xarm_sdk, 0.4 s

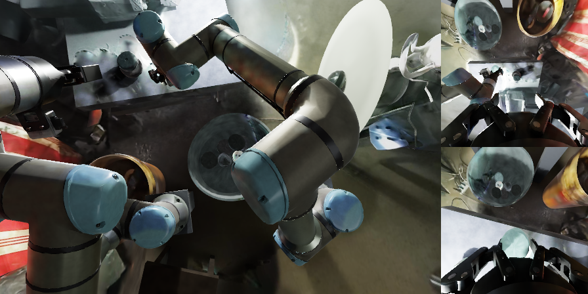R 505 213 536, 1 0 -100, -32 95 0, 67. L 368 360 902, 49 3 -87, -5 100 0, 87. Camera 132 69 1369, 12 -1 -99, -8 -100 0
right.set_servo_cartesian([505.4, 213.0, 536.3, 179.9, 0.4, -161.3])
right.set_gripper_position(646)
left.set_servo_cartesian([368.1, 359.6, 901.6, 179.7, 29.3, -177.0])
left.set_gripper_position(848)

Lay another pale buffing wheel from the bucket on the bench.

right.set_servo_cartesian([544.5, 248.3, 507.5, 180.4, 0.2, -166.2])
right.set_gripper_position(256)
left.set_gripper_position(849)
